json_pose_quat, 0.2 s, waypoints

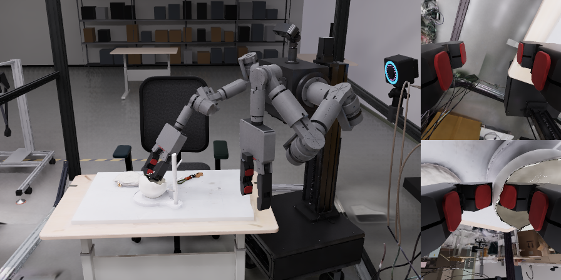R 672 -144 63, 56 8 -82, -14 99 -1, 2. L 385 435 204, 0 1 -100, 0 -100 -1, 106. Camera 989 1614 912, -32 -88 -34, -94 34 0
{"right": {"position": [0.672, -0.144, 0.063], "rotation": [0.296, -0.069, 0.953, 0.019], "gripper": 0.002}, "left": {"position": [0.385, 0.435, 0.204], "rotation": [0.005, -1.000, 0.000, 0.001], "gripper": 0.106}}

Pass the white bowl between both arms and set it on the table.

{"right": {"position": [0.672, -0.145, 0.089], "rotation": [0.294, -0.068, 0.953, 0.023], "gripper": 0.000}, "left": {"rotation": [0.005, -1.000, -0.002, 0.001]}}
